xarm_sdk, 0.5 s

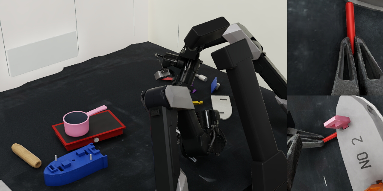R 345 -52 96, -27 73 -62, 72 -28 -64, 93. L 226 -7 20, 71 -34 -62, 2 -86 50, 7. Camera -491 881 843, 64 -60 -49, -68 -73 0
right.set_servo_cartesian([345.2, -51.7, 96.2, -134.3, -26.6, 44.0])
right.set_gripper_position(842)
left.set_servo_cartesian([226.2, -6.6, 19.6, 140.8, -37.4, 27.8])
left.set_gripper_position(63)

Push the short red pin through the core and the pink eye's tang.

right.set_servo_cartesian([345.2, -51.9, 96.2, -134.3, -26.6, 43.9])
right.set_gripper_position(847)
left.set_servo_cartesian([229.3, -6.8, 23.6, 139.8, -37.7, 29.4])
left.set_gripper_position(0)
